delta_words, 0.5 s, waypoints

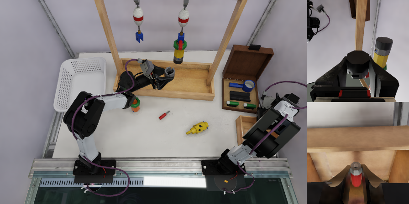R 509 903 362, 5 97 23, 99 -1 -16, 18. L 53 705 551, 92 -20 33, -34 1 94, 47. Camera 948, -2 87 50, 100 2 0

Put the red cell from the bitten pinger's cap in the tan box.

R left 3 down 14 near 8 tipnear 1 tipleft 1 close 15 L right 0 tipaway 0 close 14
